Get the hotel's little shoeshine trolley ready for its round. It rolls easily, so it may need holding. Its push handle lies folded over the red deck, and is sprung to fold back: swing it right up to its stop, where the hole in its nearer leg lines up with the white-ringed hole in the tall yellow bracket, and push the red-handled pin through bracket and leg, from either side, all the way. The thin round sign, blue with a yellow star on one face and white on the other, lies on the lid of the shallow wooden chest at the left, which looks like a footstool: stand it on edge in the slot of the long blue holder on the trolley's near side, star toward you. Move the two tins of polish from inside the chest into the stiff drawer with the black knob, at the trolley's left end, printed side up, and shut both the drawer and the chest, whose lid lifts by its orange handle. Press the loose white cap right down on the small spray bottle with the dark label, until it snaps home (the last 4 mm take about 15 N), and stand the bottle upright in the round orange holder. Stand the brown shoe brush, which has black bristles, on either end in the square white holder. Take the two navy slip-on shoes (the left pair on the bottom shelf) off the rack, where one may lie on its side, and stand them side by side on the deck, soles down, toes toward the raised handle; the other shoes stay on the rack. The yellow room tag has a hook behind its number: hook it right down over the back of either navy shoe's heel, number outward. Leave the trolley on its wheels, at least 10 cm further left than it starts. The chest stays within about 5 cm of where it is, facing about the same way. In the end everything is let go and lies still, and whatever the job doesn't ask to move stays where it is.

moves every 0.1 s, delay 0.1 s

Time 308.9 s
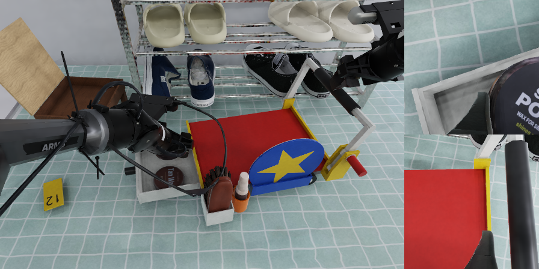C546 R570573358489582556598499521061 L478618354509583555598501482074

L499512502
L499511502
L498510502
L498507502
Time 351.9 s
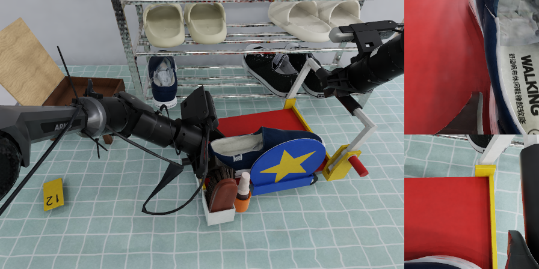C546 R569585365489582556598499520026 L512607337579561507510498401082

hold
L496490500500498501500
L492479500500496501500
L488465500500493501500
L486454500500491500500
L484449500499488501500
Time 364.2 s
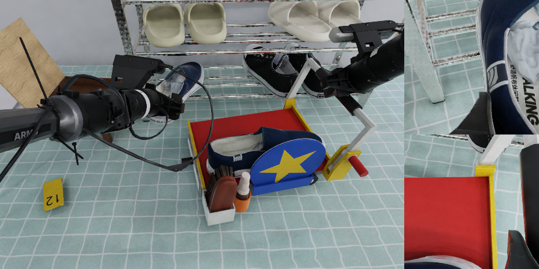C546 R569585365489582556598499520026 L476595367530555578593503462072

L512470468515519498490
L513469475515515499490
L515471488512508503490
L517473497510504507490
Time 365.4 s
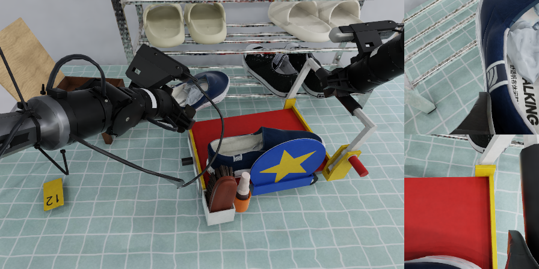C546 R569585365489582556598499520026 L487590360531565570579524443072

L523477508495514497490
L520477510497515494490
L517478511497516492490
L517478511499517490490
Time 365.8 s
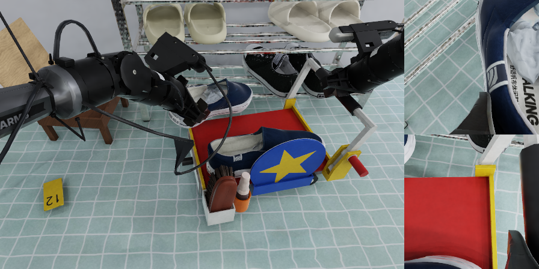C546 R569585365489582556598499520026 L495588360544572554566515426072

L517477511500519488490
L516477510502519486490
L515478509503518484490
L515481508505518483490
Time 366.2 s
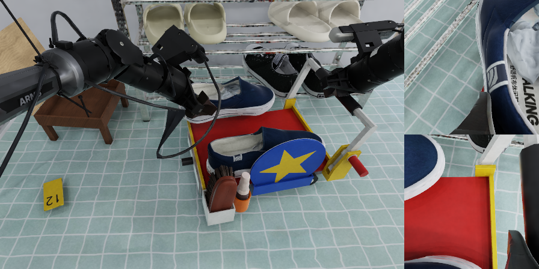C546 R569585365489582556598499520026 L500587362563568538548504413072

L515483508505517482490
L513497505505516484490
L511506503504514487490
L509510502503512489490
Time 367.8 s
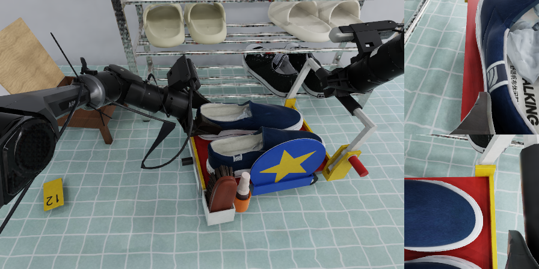C546 R569585365489582556598499520026 L506602362583554515518500402072

L501486502501499494490
L501486502501499494490
L501486502500499495490
L501487501500499495490
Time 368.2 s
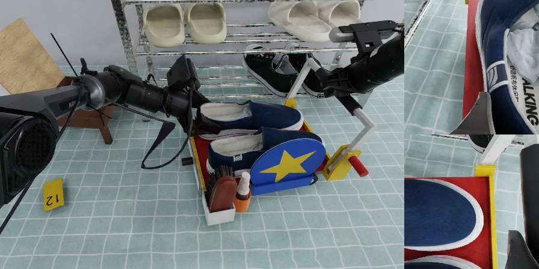C546 R569585365489582556598499520026 L506602362583553515517500402072

L501487501500499495490
L501487501500499495490
L501487501500499495490
L501487501500499495490
L501487501500499495490
L501487501500499495490
L501487501500499495490
L501488501500499496490
L501491500500500497490
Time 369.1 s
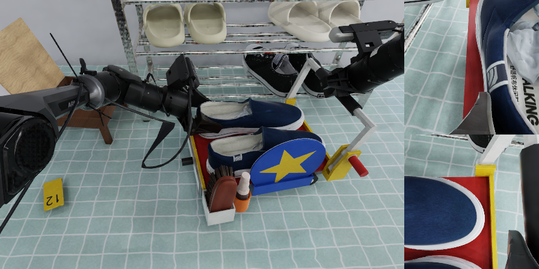C546 R569585365489582556598499520026 L506601363585551515518499402072

L501493500
L500493500
L500494501
L500494501
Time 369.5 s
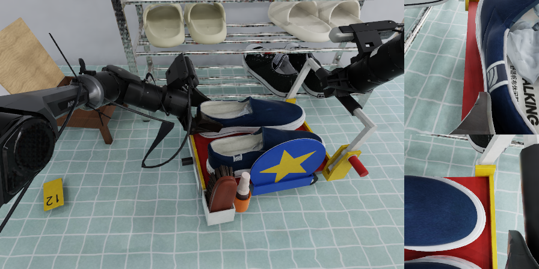C546 R569585365489582556598499520026 L506600362585551515518498402072

L501494501
L501494501
L501494501
L501494501
L501494501
L501494501
L501494501
L500496501
L500496501
L500496500
L500496500
L500497501
L500497501
L500497501
L500497501
L500497500
L500497500
L500497500
hold
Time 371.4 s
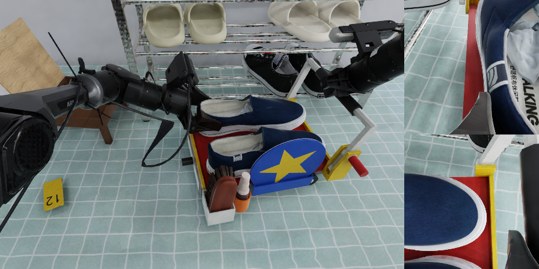C546 R569585365489582556598499520026 L506599363585550515518499402072

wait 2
L498502500500499500490
L496507501498497501490
L496508501498497501490
L495512500497497501490
L496513501498498501490
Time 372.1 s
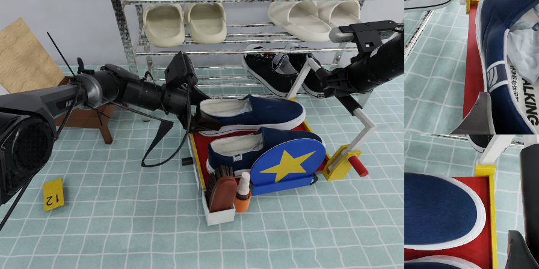C546 R569585365489582556598499520026 L506600363585550515519498402072

L496513501498498501490
L497514501498498501490
L498517500498498501490
L498518500
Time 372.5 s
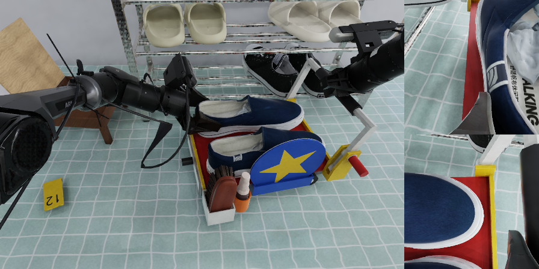C546 R569585365489582556598499520026 L505600362585549516520497402072

L498517500
L499517501
L499515500
L498514500498499502490
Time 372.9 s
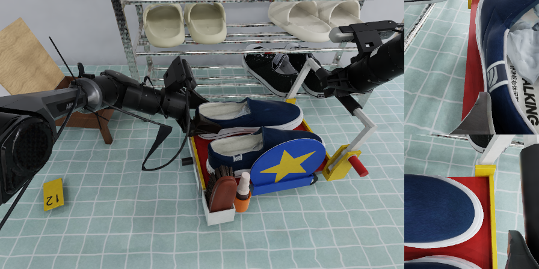C546 R569585365489582556598499520026 L505602363585549516520497402072

L498513500498499502490
L498513500
L499513500498499502514
L498513500498499502512
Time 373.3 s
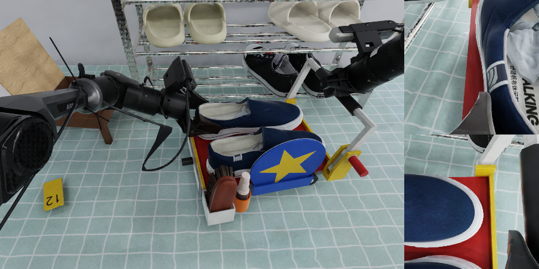C546 R569585365489582556598499520026 L505602363585549516520497402073

L498513500498499502509
L497514500498500502500
L497516499498500503500
L498516498498500503500
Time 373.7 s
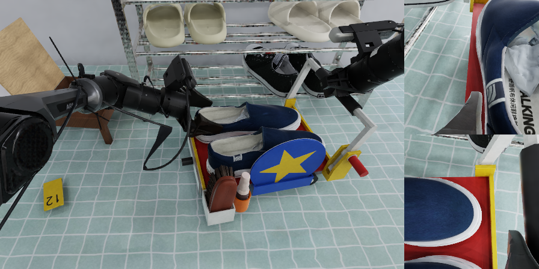C546 R569585365489582556598499520026 L506601363586548517521497402082

L497517498498500503500
L497517498498500504500
L497518498498500504500
L497518498498500504500
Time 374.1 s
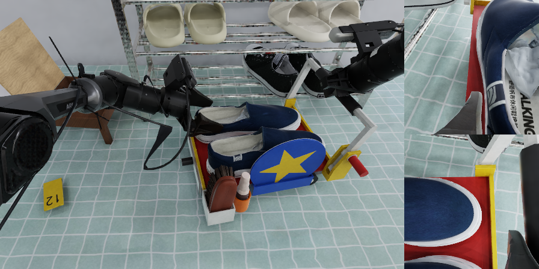C546 R569585365489582556598499520026 L506601363586548517521497402082

L497518498497500504500
L497518498498500504500
L496518498498500504500
L496518498498500504500
L496518498497500504500
L497518498498500504500
L497518498498500504500
L497518498498500504500
L496518498498500504500
L492507498497496504500
L488496497497493504500
L484487497497488504500
L481485497496484504500
L477483498495480505500
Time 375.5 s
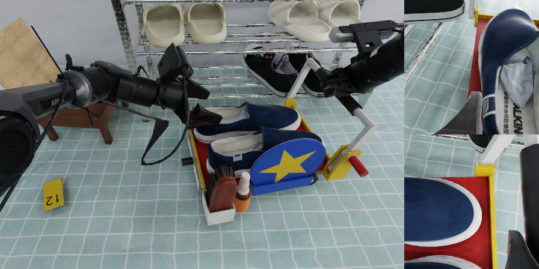C546 R569585365489582556598499520026 L503590362585546525530498405082

L473481499495477505500
L461483498494477508493
L451488496493478510493
L447497495493480512487
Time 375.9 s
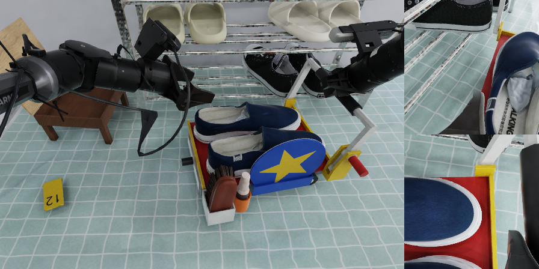C546 R569585365489582556598499520026 L494575360576549543550497414077

L448504495493482512490
L451507496493483511495
L463512499494488509500
L463511498495487508491
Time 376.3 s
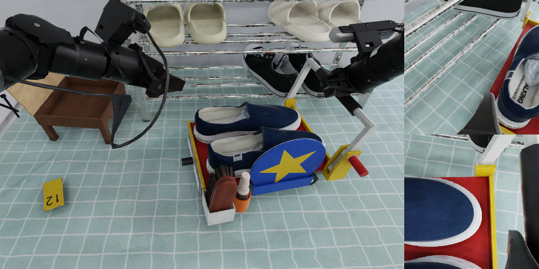C546 R569585365489582556598499520026 L480569358565556552564497423067

L460510496495486509491
L455507494495484509500
L465510497496488508500
L465510496496487508500
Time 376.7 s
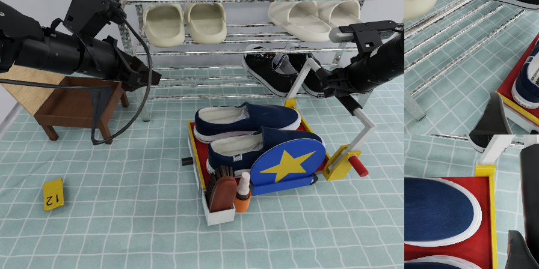C546 R569585365489582556598499520026 L470565355554560559574500432059

L461509493496486508500
L456507492496484508500
L453505492497482508500
L452505492497481507500
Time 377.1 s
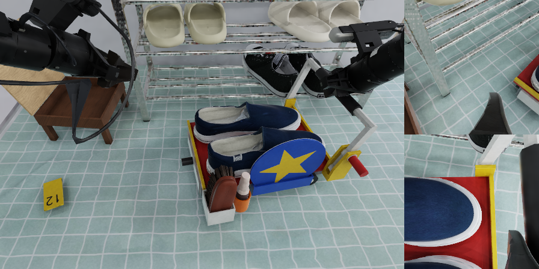C546 R569585365489582556598499520026 L459561352542562566583504444059

L456507494497482507500
L454510502498482507500
L451513510499480506500
L456514513500482506500
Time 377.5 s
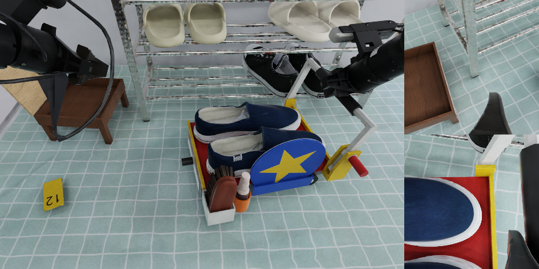C546 R569585365489582556598499520026 L447558350527564572591507460059

L456513517502482506500
L453513520503482506500
L455513520503483506500
L453513520503483506500
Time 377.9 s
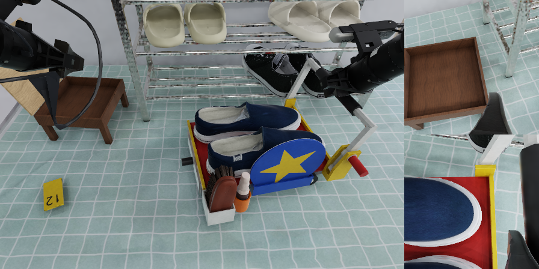C546 R569585365489582556598499520026 L435557354512561579597511477059

L452514521503483506500
L454514520503484505500
L453511520505484506500
L451508519506484506500
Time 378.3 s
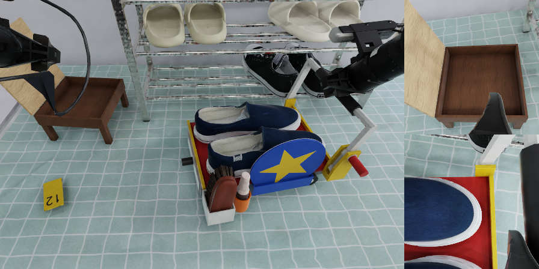C546 R569585365489582556598499520026 L422556358497557582599513495059

L453507518506485506500
L453506517507486506500
L452504517509486506500
L455502516509487507500
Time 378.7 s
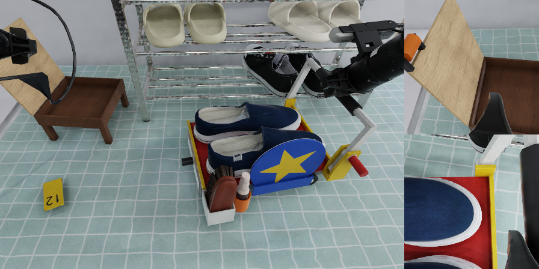C546 R569585365489582556598499520026 L407553362479547586598516515059

L455501515510488507500
L454501515510489507500
L458501514510491506500
L459500514512493506500
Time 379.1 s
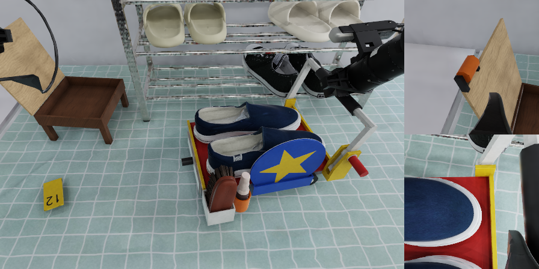C546 R569585365489582556598499520026 L395550364467536587594516529059

L459496514514494507500
L464498513512496507500
L467500512512497506500
L477505511509502504500
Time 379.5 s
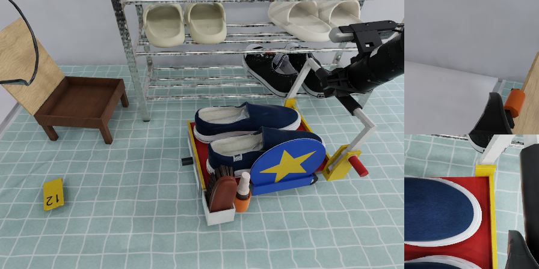C546 R569585365489582556598499520026 L382544367458518589591514540059

L475502512512505504500
L479507513513512502500
L485513515513518500500
L497523513509522496500
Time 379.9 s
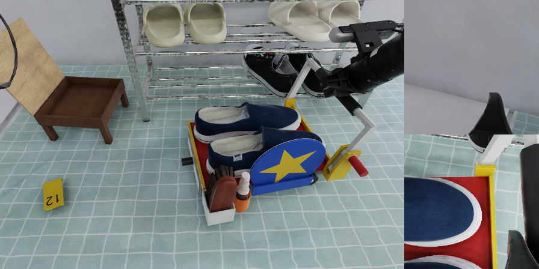C546 R569585365489582556598499520026 L373540368462503592592509538059

L505531511505525494500
L512539507500526491500
L515544504496526490500
L515539503494520492500
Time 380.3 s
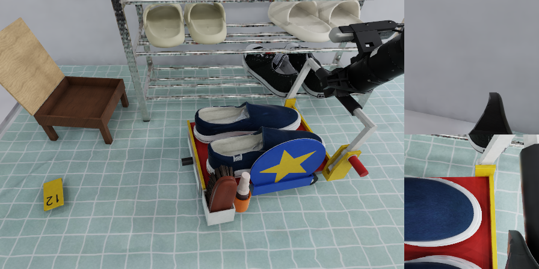C546 R569585365489582556598499520026 L372545369483497598598500517059

L515537501493517492500
L513534500494514493500
L512533499494513493500
L511533500494512494500
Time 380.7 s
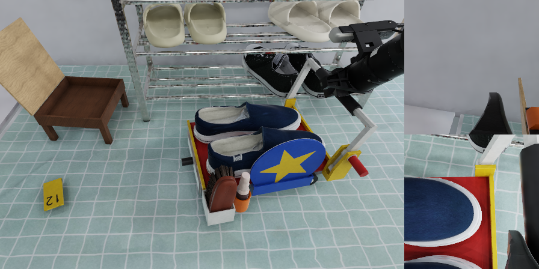C546 R569585365489582556598499520026 L374549368494500600600493506059

L511533500493511494500
L510529501494509496500
L510528500494509496500
L510529500494509496500
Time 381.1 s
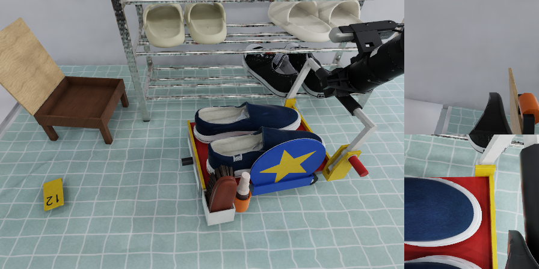C546 R569585365489582556598499520026 L375552367500502600599489501059

L510530499493510495500
L509529500494509495500
L508525501495507496500
L508522501496506498500
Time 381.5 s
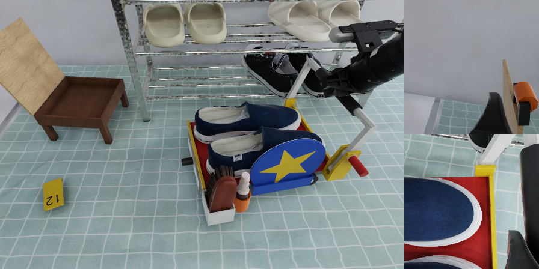C546 R569585365489582556598499520026 L376554366504504600599486497059

L507521501496505498500
L507521502496505499500
L507521502496505499500
L507521502496505498500
L507521502496505498500
L507521502496505498500
L507521502496505499500
L507521502496505499500
L507521502496505498500
L507521502496505498500
L507521502496505498500
L500500500500500500500
hold
L501503500
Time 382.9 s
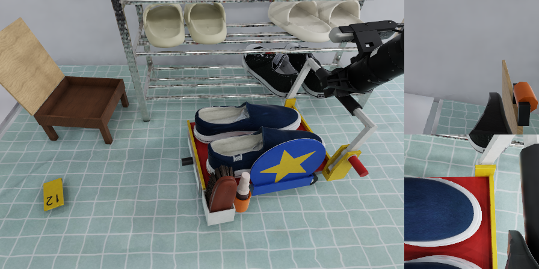C546 R569585365489582556598499520026 L375552366502503600599486498059

L503509501
L504514501497503499500
L504513501497503499500
L505519502496504499500
L508529502494506498500
L510533502493507498500
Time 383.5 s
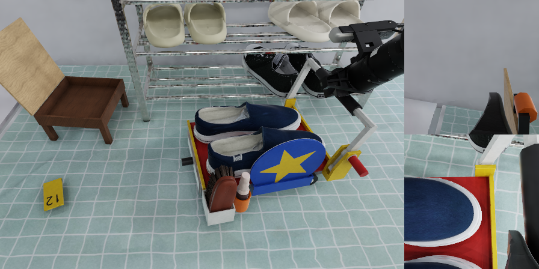C546 R569585365489582556598499520026 L375551366502502600599487498059

L509531502494507498500
L508527501495506498500
L507524500495505498500
L506522500496504498500
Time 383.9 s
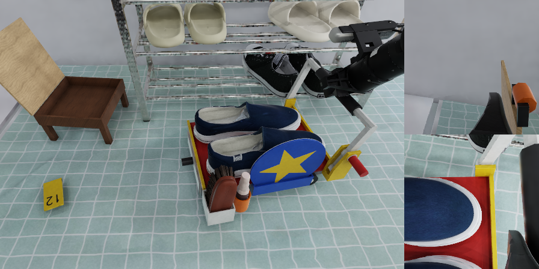C546 R569585365489582556598499520026 L376554366504504600599487496059

L506522501496504498500
L506522501496504498500
L506521501496504497500
L506521501496504497500
L506521501496504497500
L506521501496504498500
L506521501496504498500
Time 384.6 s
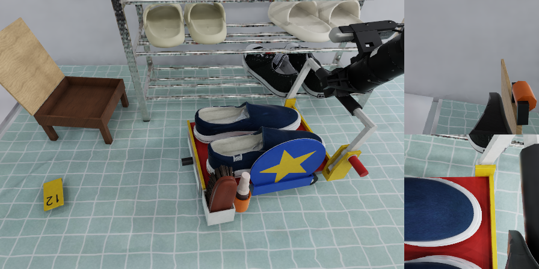C546 R569585365489582556598499520026 L376555366505504600599486496059

L505517500496503498500
L505514500497503499500
L504513500497503499500
L504513500498503499500
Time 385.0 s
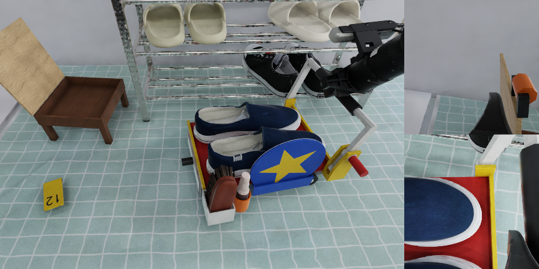C546 R569585365489582556598499520026 L376556366506505600599486495059

L504513500498503499500
L504513500498502499500
L503513500498502498500
L503512501498502498500
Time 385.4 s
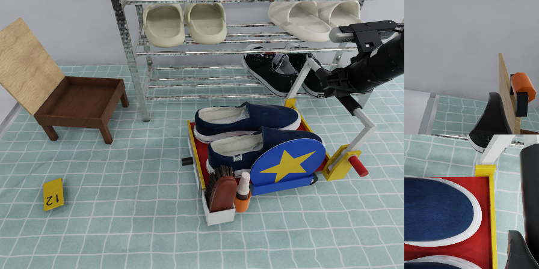C546 R569585365489582556598499520026 L377557366506506600599485495059

L503511501498502499500
L503511501498502499500
L503511501498502499500
L503511501498502499500
L503511501498502498500
L503510500498502499500
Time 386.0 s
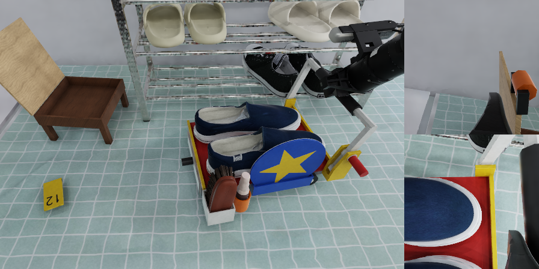C546 R569585365489582556598499520025 L377557366506506600599485495059

L503507500
L503506500
L503505500
L503505500
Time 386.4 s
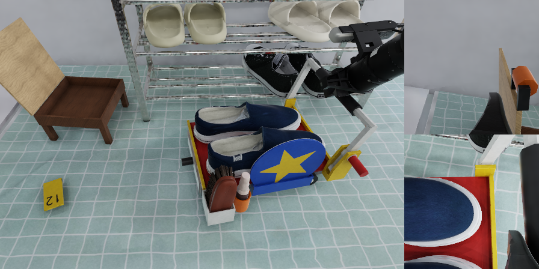C546 R569585365489582556598499520025 L377558366507507600599485494059

L503505500
L502505500
L502505500
L502504500
L502504500
L502503500
L501503500
L502503500
L502503500
L501503500
L501503500
L502503500
L503503512
L505504523
L504503530500500500495
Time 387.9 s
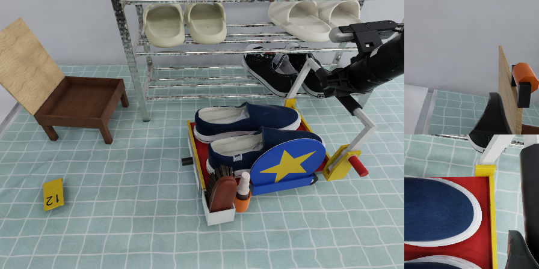C546 R569585365489582556598499520025 L377560368508508599599485493059

L504500532500500500495
L502498528501499500492
L500497523501499500492
L499497517501499500492
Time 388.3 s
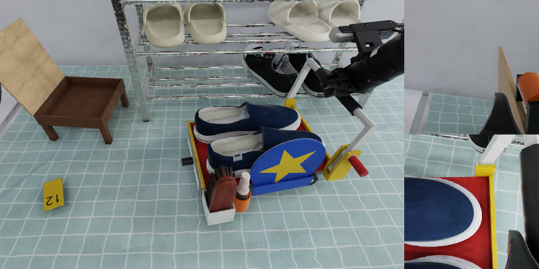C546 R569585365489582556598499520025 L379561378509508599599485492048

L499497513500499500492
L499497508500499499492
L500497505500499500492
L500498503500499500492
